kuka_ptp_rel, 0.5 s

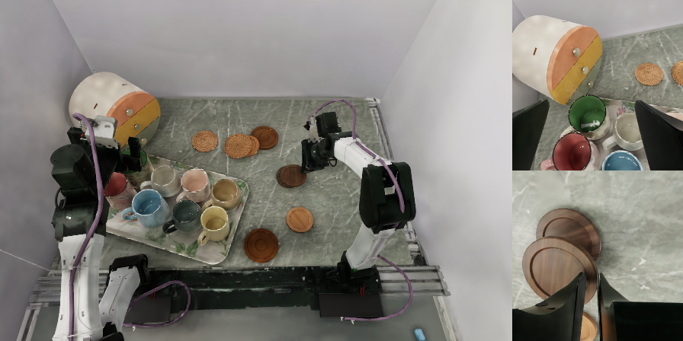R joints 10 102 69 -32 -12 2, 368 -208 67, 37 27 -89, 20 -96 -20, 11. L joints 8 41 53 -21 11 12, 283 320 332, 99 -6 -15, -8 -98 -16, 92. Camera -177 5 958, 51 -4 -86, -2 -100 4

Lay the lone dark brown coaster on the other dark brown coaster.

R: PTP_REL {A1 -0.08, A2 -0.01, A3 0.07, A4 -0.07, A5 -0.01, A6 -0.07}
R: GRIP(0.0)
